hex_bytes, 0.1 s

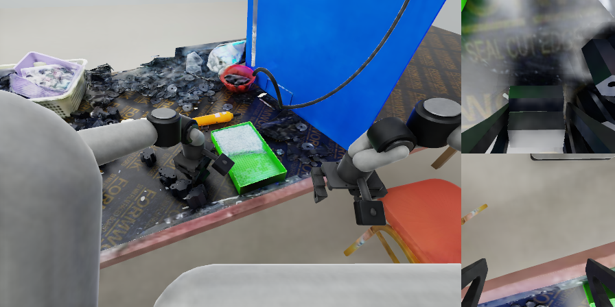R 249 447 288, 2 100 1, -100 2 1, 90. L -90 514 410, 0 100 -1, -49 -1 -87, 49. Base. Camera 537, 1 72 69, 100 -1 0

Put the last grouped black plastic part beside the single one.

80080080080080080000C7F97F57F08087F9801760800800800
